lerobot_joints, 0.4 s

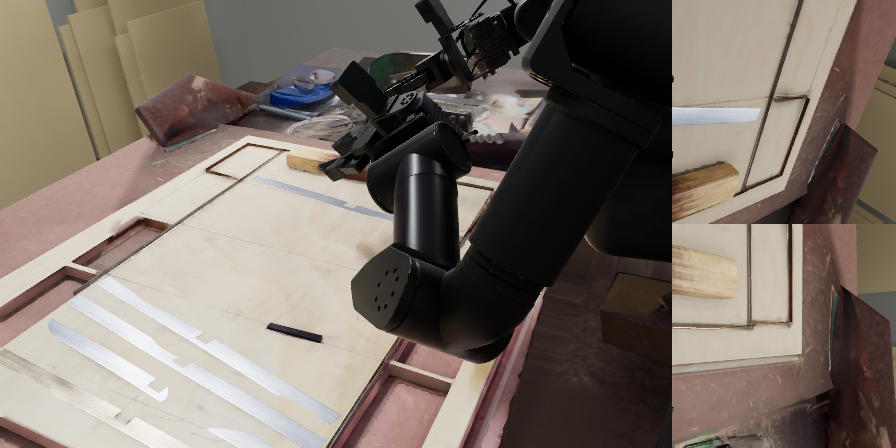R joints 13 -27 -32 -140 -53 72 -14, 450 -382 160, 82 -3 -57, -4 -100 0, 76. L joints -26 21 -62 -120 73 10 64, 432 -116 140, 76 -40 -51, -15 -87 47, 41. Camera 8 830 589, 35 -80 -48, -91 -41 0
{"right_j1.pos": 13.1, "right_j2.pos": -27.3, "right_j3.pos": -31.5, "right_j4.pos": -139.9, "right_j5.pos": -53.4, "right_j6.pos": 71.7, "right_j7.pos": -13.7, "right_grip.pos": 73, "left_j1.pos": -26.3, "left_j2.pos": 20.9, "left_j3.pos": -62.5, "left_j4.pos": -120.2, "left_j5.pos": 73.0, "left_j6.pos": 9.9, "left_j7.pos": 64.3, "left_grip.pos": 40}

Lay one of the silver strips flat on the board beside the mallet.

{"done": true}
